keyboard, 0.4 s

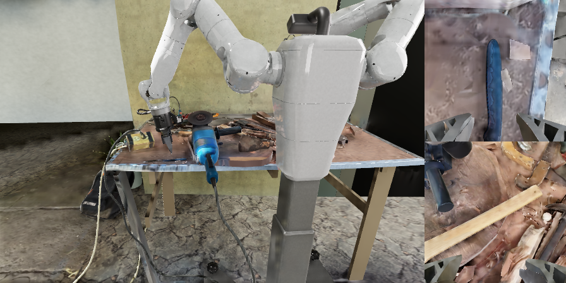R 294 97 1112, -60 79 13, 11 -8 99, 49. L -175 352 892, 17 99 3, 20 0 -98, 31. Camera 402, 0 33 94, 100 0 0

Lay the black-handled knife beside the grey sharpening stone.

L> a4 f5 s1 x1
